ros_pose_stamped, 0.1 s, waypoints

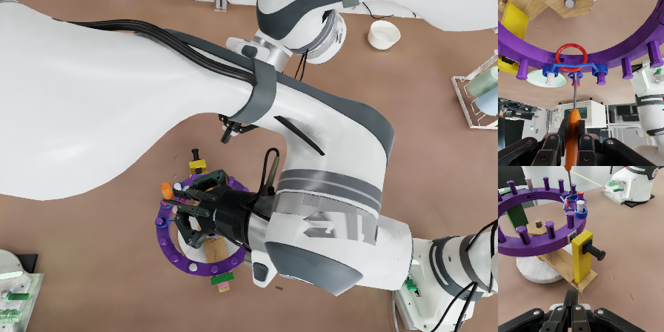R 302 -7 154, -61 43 -66, 57 82 1, 3. L 124 87 254, 33 80 -49, -93 38 0, 16. Camera -3 7 706, 38 -11 -92, -4 -99 10
right_pose: {position: {x: 0.3019, y: -0.0071, z: 0.1543}, orientation: {x: -0.270, y: -0.871, z: -0.127, w: 0.391}}
right_gripper: {position: 0.0028}
left_pose: {position: {x: 0.1242, y: 0.0871, z: 0.2536}, orientation: {x: -0.482, y: 0.718, z: 0.279, w: 0.418}}
left_gripper: {position: 0.0155}

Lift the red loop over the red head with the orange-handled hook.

right_pose: {position: {x: 0.3014, y: -0.0071, z: 0.1545}, orientation: {x: -0.273, y: -0.871, z: -0.126, w: 0.389}}
right_gripper: {position: 0.0017}
left_pose: {position: {x: 0.1271, y: 0.0890, z: 0.2552}, orientation: {x: -0.484, y: 0.720, z: 0.275, w: 0.414}}
left_gripper: {position: 0.0004}
